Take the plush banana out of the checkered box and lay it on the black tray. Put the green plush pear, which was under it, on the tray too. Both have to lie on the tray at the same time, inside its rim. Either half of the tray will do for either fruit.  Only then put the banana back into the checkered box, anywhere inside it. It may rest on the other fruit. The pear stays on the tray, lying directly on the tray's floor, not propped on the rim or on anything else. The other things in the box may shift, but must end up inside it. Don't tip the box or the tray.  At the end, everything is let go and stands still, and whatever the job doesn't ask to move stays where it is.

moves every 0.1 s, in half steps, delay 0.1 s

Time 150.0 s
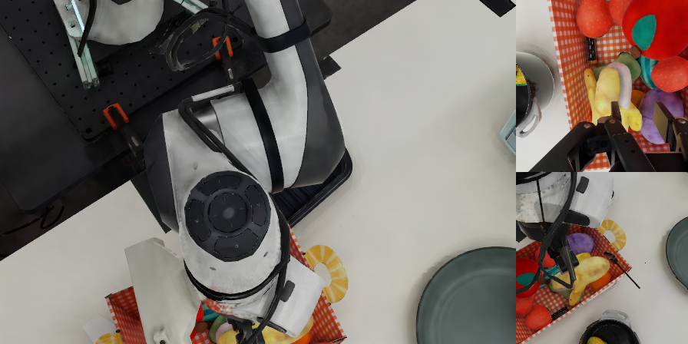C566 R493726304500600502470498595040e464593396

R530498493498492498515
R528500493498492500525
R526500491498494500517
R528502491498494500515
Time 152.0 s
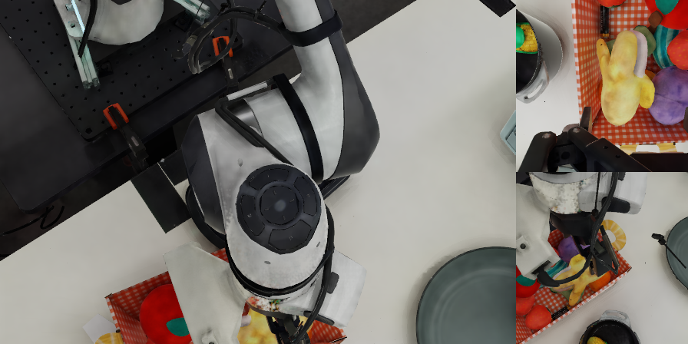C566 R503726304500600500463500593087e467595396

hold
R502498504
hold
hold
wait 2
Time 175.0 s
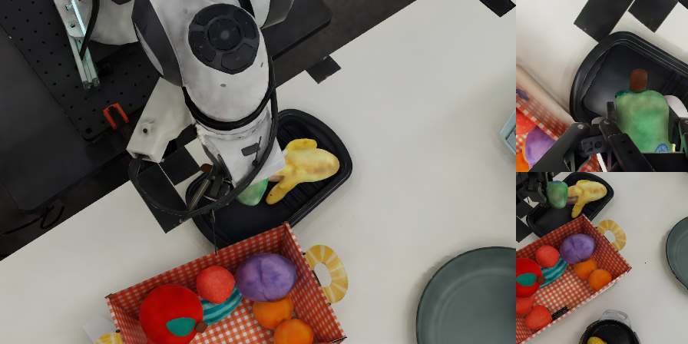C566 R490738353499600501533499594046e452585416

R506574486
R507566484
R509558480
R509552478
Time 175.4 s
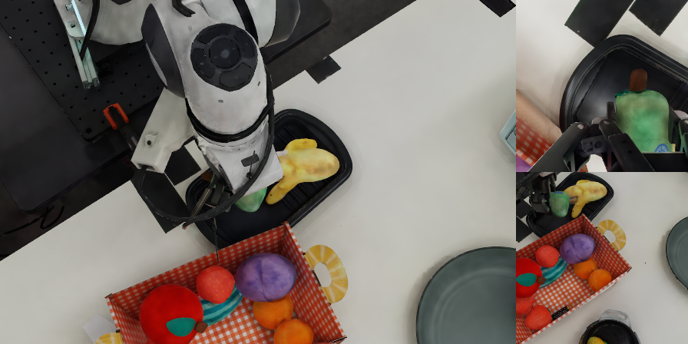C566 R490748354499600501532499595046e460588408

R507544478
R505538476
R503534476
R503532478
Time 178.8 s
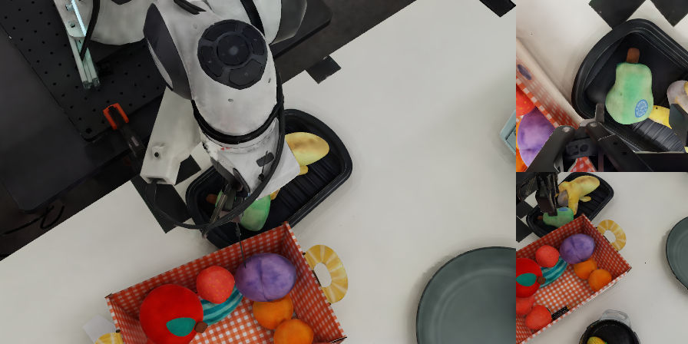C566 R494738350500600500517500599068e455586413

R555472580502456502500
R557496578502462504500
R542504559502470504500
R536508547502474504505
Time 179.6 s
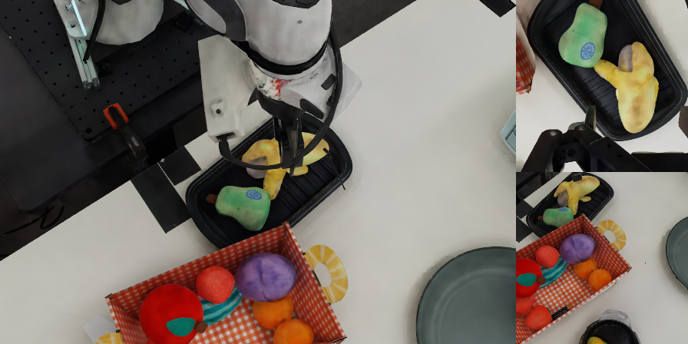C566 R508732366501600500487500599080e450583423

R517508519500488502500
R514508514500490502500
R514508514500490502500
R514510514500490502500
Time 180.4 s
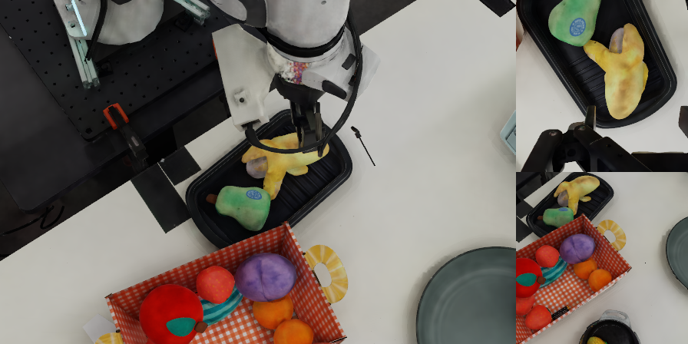C566 R513732372501600500478500597080e451583423

R502510500
R502510500
R502508498
R504506496
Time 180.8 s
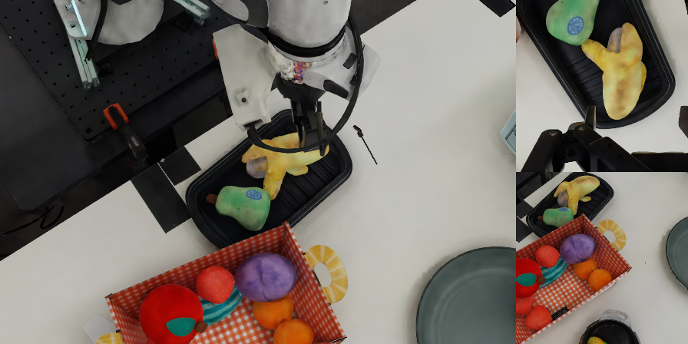C566 R513733372500600500476500597080e451583423

R504502496
R504500494
R504498494
R502498496
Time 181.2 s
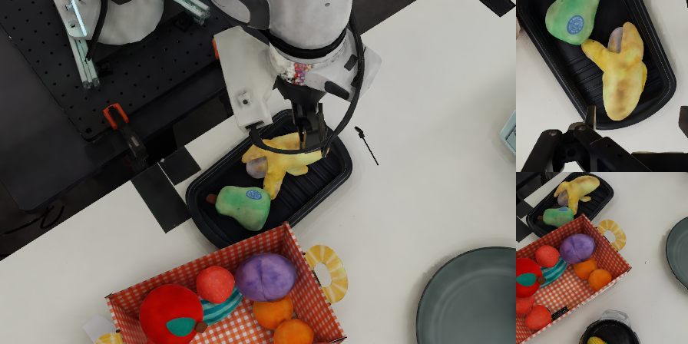C566 R513734372500600500476500597080e452584422

hold
hold
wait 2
R498530502502506500500
R496558502502512500500
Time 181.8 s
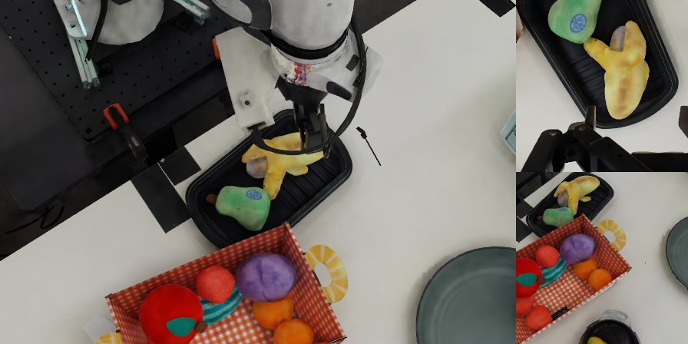C566 R514734372500600500476500597080e453584422

R496574502502516500500
R496592504502514502500
R496600504502512502500
R500582504502510500500
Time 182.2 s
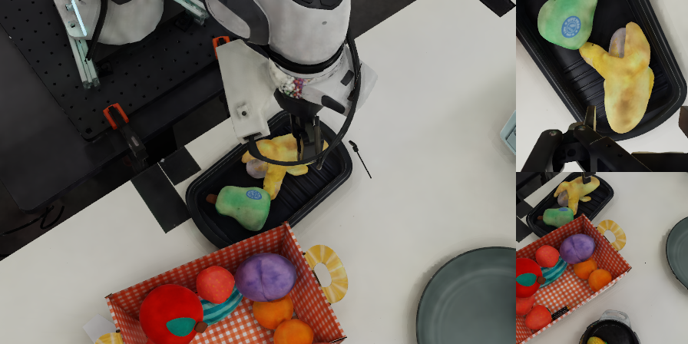C566 R513743372500600500479500598080e461586416

R504576502502508500500
R508570500
R506560496
R504550496
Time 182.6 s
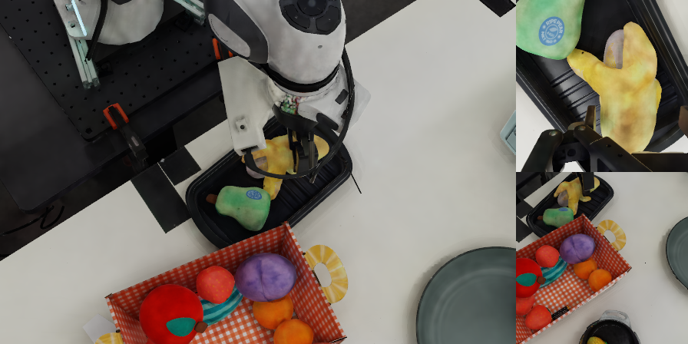C566 R513754373499600500482500598080e472591409

R500532494
R500518492
R500506492
R500500494
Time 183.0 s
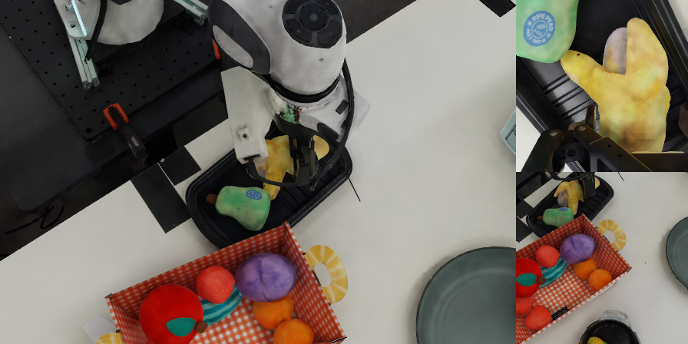C566 R513759373499600501482499598080e477594405

R500498496500502498460
R498498496500502498460
R498498498500500498460
R498498498500500498460
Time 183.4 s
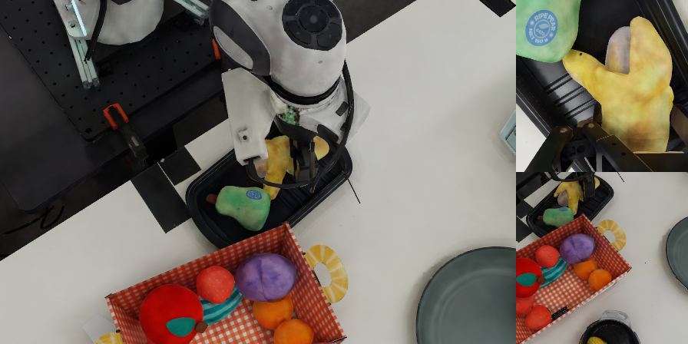C566 R513760372499600501483499598064e477595405

R498498500500500500460
R496498502500500500460
R496498502500500500460
R496500502500500500460
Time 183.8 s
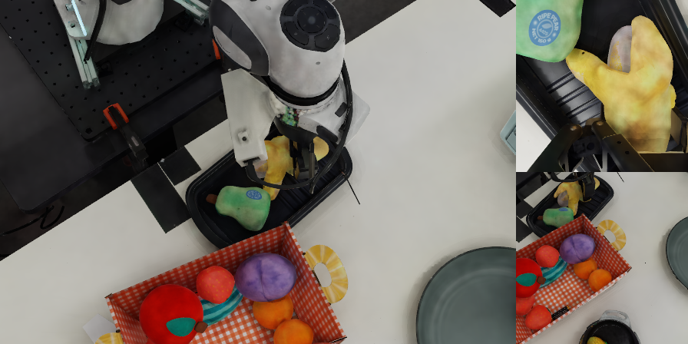C566 R513759372500600501483499598056e477595405

R496500502500500500460
R496500502500500500460
R496500502
R496500502
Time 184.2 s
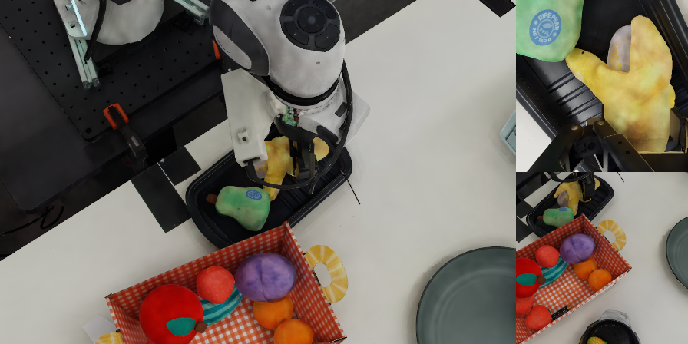C566 R513759372500600500483500598054e477595405

R496500502
R496500502
R500476510
R503454518
R507416524
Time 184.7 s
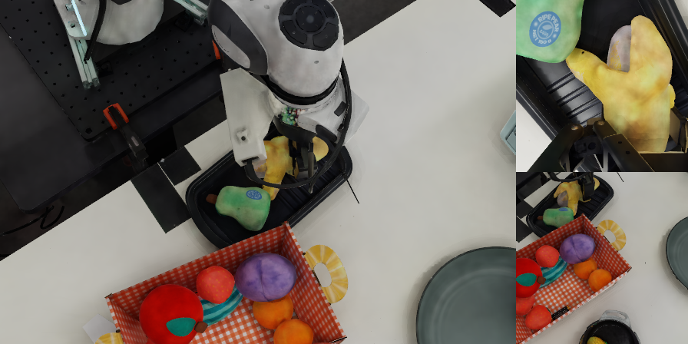C566 R513759372500600500483500598054e476594406

R513382526
R513354520
R509340516
R502378512
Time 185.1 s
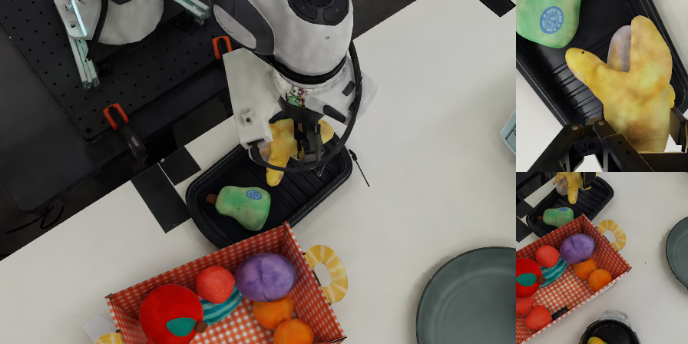C566 R515747374499600501481498598054e466588414

R496420510
R494460512
R494484510
R498494506
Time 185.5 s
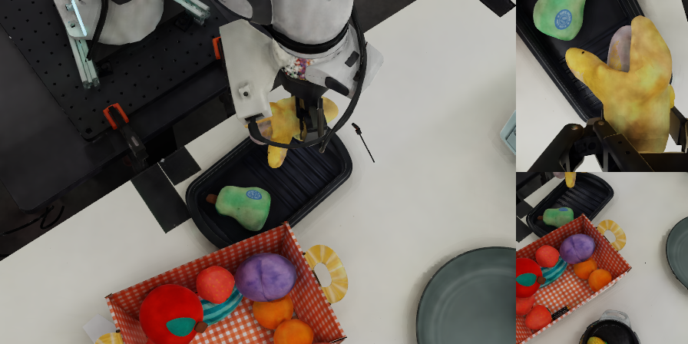C566 R515735375501600501481499598054e453584423

R502494502
R504492502
R506492500
R506492498
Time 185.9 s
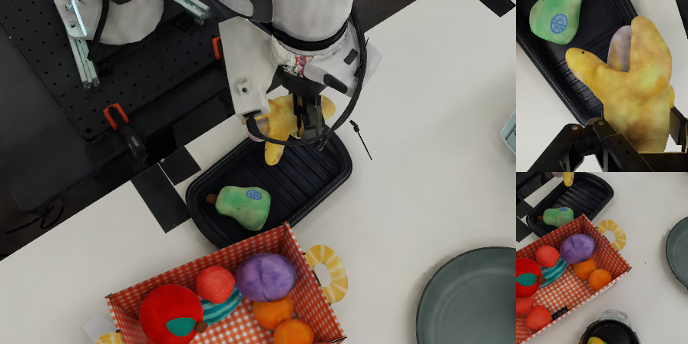C566 R514735376500600501482499598054e452584423

R506494496
R504496496
R502500496
hold
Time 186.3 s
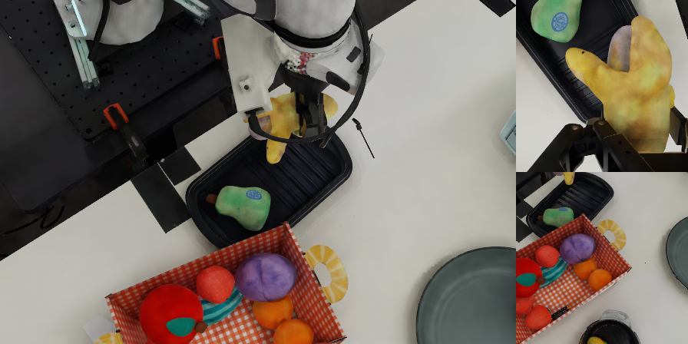C566 R514734376500600500483500599054e451583423

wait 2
R495490472500506500490
R490480446500514500490
R488476436500516500490
R483472421500518500490
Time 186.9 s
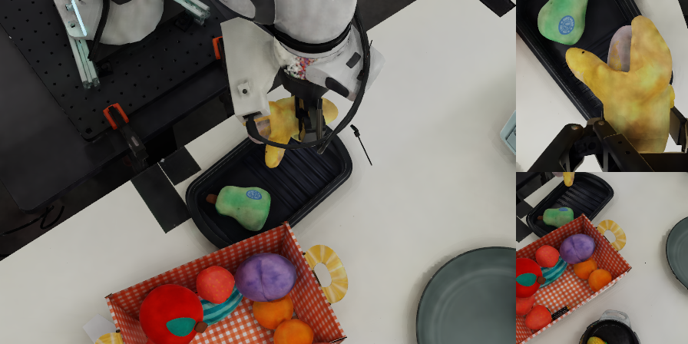C566 R514732372500600501486499599054e451583423

R481472415500520502490
R479470409500520502490
R484480431500514502490
R484490429500516500490
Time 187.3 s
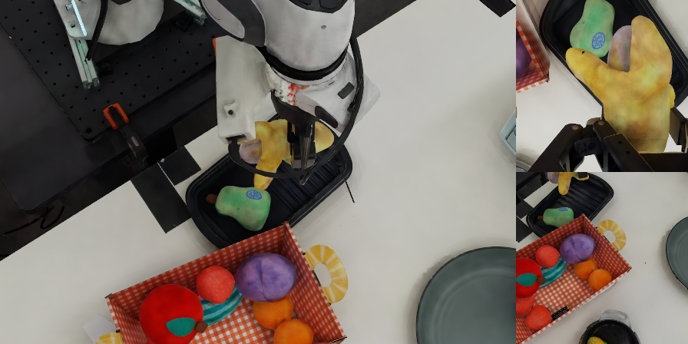C566 R512727361500600501496499600054e450583422

R484498423500516502490
R481502409500520502490
R481506399500522502490
R481510395502524502490
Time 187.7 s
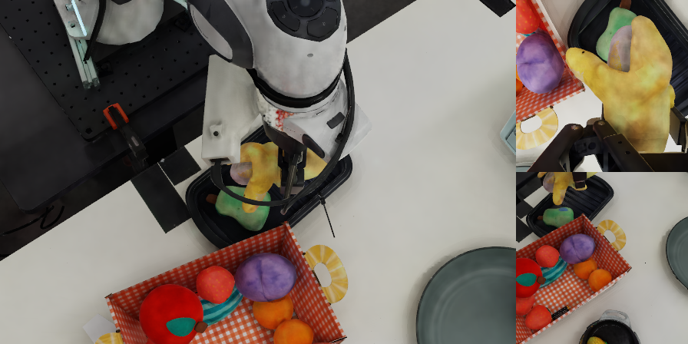C566 R509725350500600500505500600054e451584419

R483514395502524502490
R492516426502518500490
R494516426502516500490
R494516424504518498490
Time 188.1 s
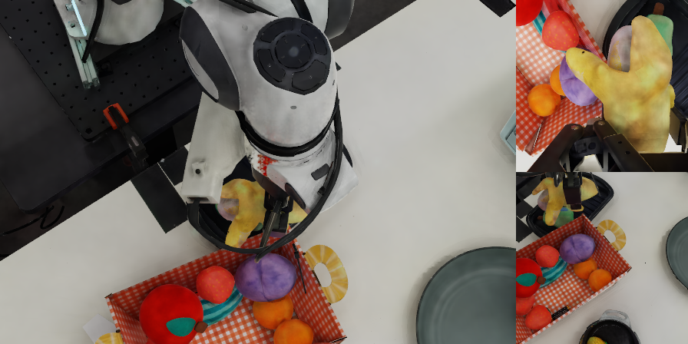C566 R505724336499600499516501599054e455585414

R491514410504520498490
R492512428504516498490
R490516424502514500490
R493518420502512498490
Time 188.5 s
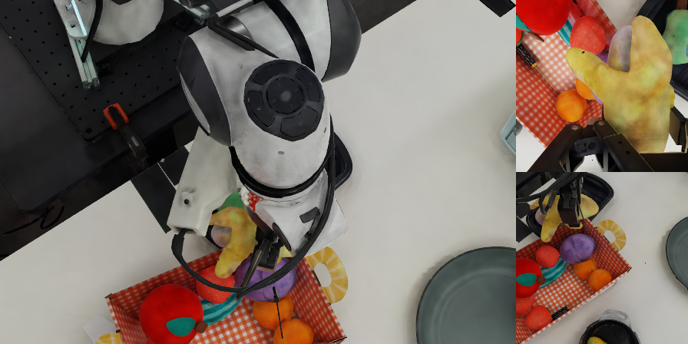C566 R503724325499600499525501597054e459587409

R491518410502514498490
R494518428504510498490
R492526424504512498490
R493532420504516498490
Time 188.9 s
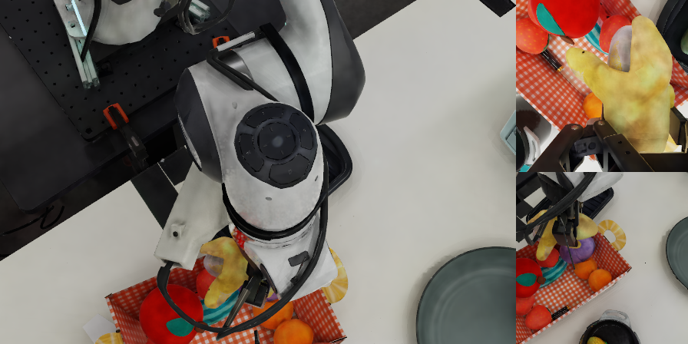C566 R501724315499600499533502594054e463590403

R491536412502520498490
R492562426502524498490
R498584446502526498490
R503592466502524498490
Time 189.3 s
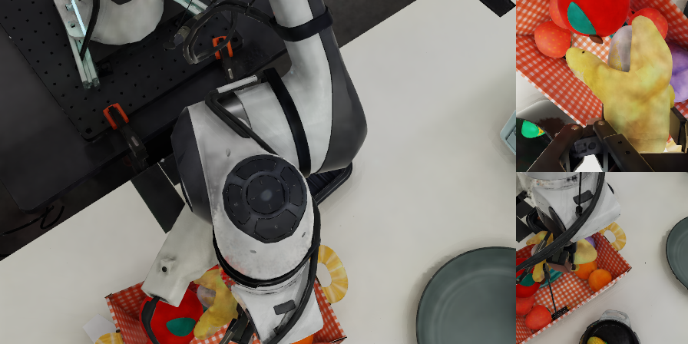C566 R499728304499600499542501591054e467594397

R509590476500518498490
R511580482500510496490
R512568486498506496490
R512558488498504494490
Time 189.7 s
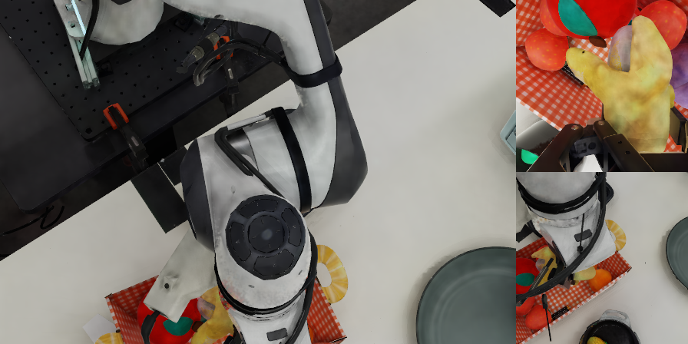C566 R498738302497600501548500587054e472599391

R510550488498504494490
R510542488498502494490
R508538488498502494490
R510536490498502494490
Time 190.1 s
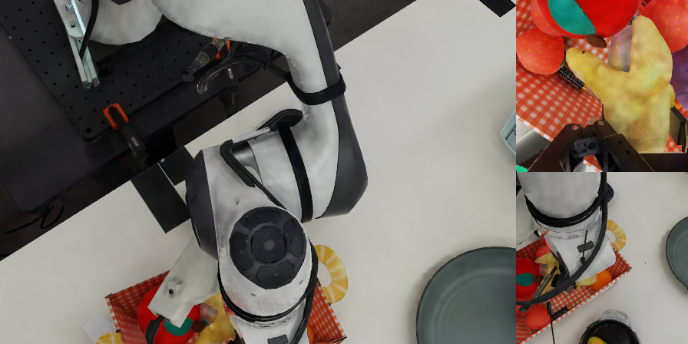C566 R498744302497600501550501587054e474602388

R510538492498502494490
R508538492498500494490
R508532492498500494490
R508526492498500494490
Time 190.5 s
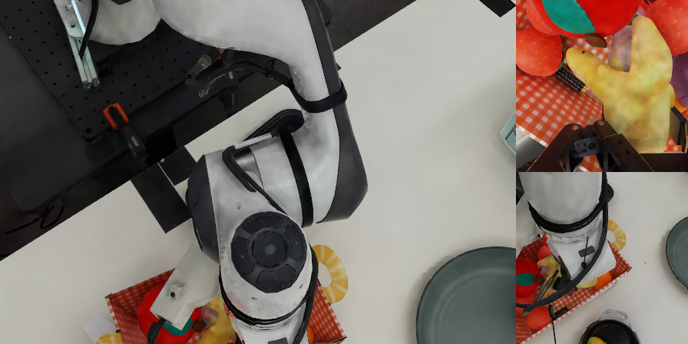C566 R498746302497600501550501587054e475604386

R508522492498500494490
R508518492498500494490
R508518492498500494490
R508518494498500494490
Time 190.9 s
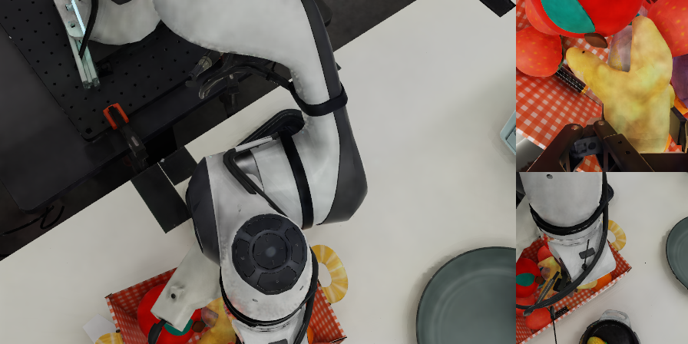C566 R498747302497600501550501587054e475604386

R506516494
R502512496
R502506498
hold
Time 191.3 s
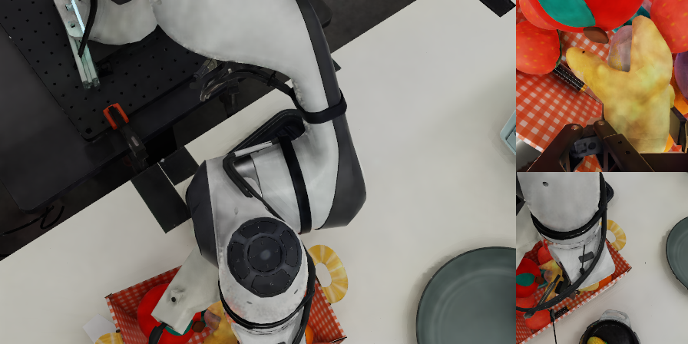C566 R499749301499600500550500586054e475605385

hold
hold
hold
R500496502500500500520
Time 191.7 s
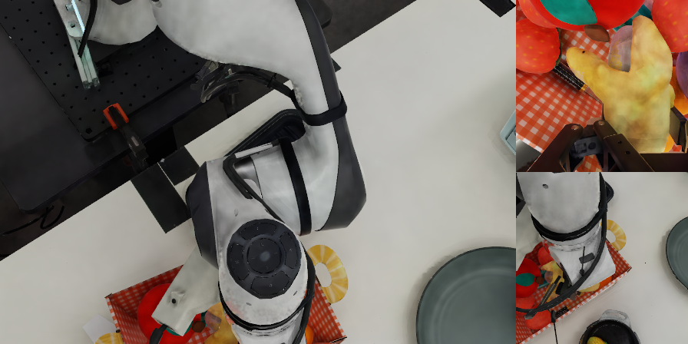C566 R500750301499600500550500587054e476606384

R500496502500500500520
R500494502500500500520
R500494502500500500513
R500460502500500500505
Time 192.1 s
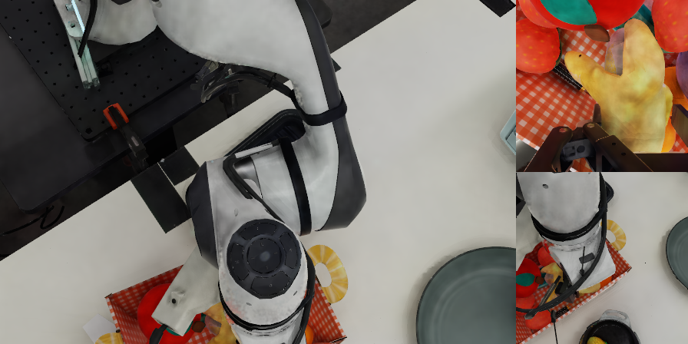C566 R500750301499600500550500587071e475605384

R500428502
R498384504500500500505
R494352508502500502505
R492332514502502502514
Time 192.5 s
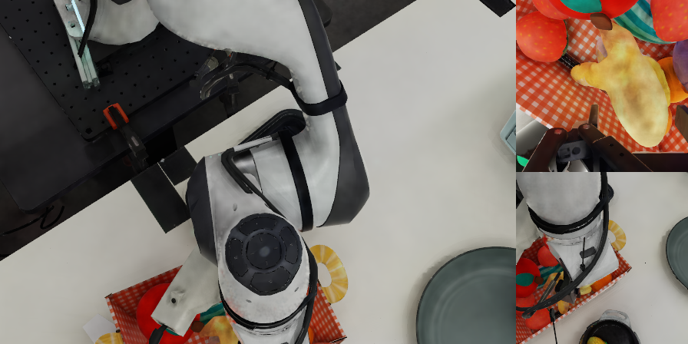C566 R501742299501600499549500587077e473602387

R489328518504502504510
R489376522504504504508
R487428522502504506500
R485474520502504506500
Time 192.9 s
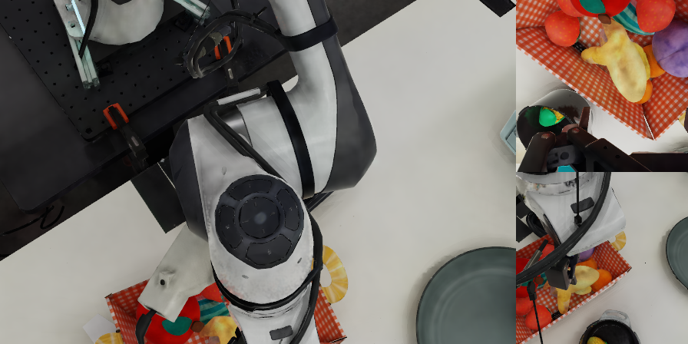C566 R501719298503600499548499588088e466594396

R485500518504504508500
R485508520504504508500
R485506516504504508500
R490502512502504506500
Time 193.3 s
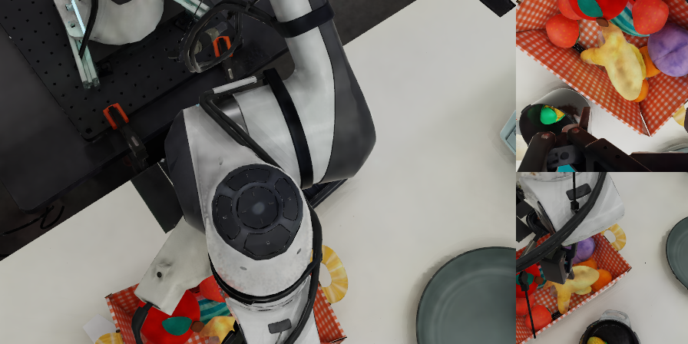C566 R501718300502600500549499587088e465593398

R494500508
R496498504
R498496502
R498496500
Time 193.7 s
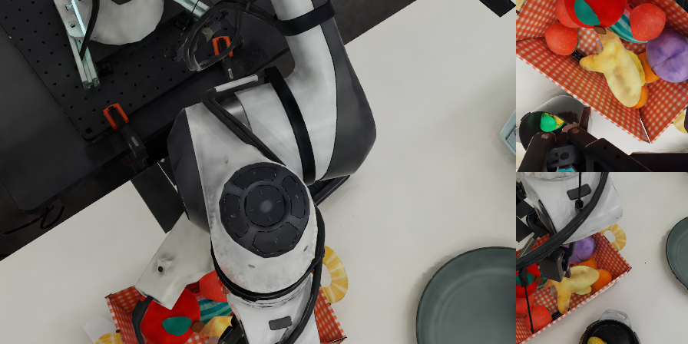C566 R500718301500600500550500587088e465593398

hold
hold
R502496502
R502496502
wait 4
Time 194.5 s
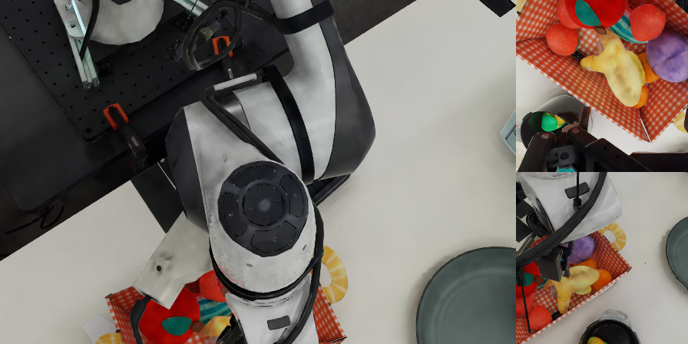C566 R499718301500600500550500586088e465593398

hold
hold
hold
hold
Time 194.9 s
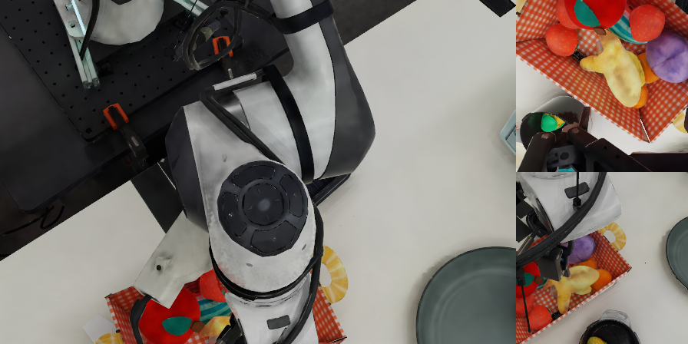C566 R499718301500600501550500586088e465593398

hold
hold
hold
hold
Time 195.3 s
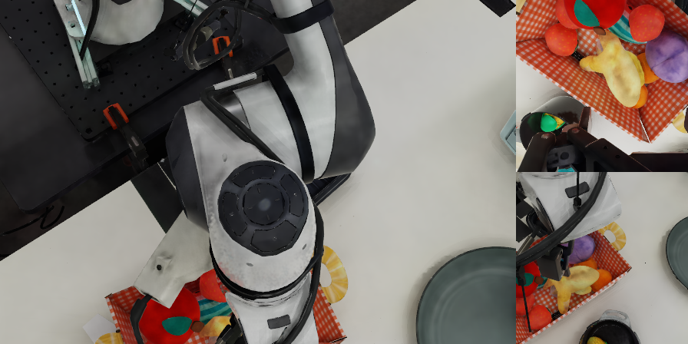C566 R499718301500600501550500586088e465593398

hold
hold
hold
hold
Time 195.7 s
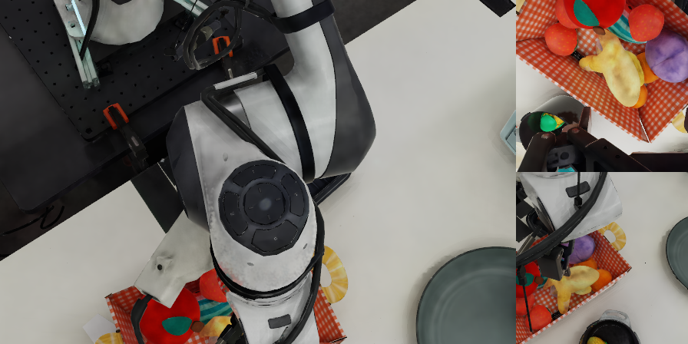C566 R500718301500600501550500586088e465593398

done
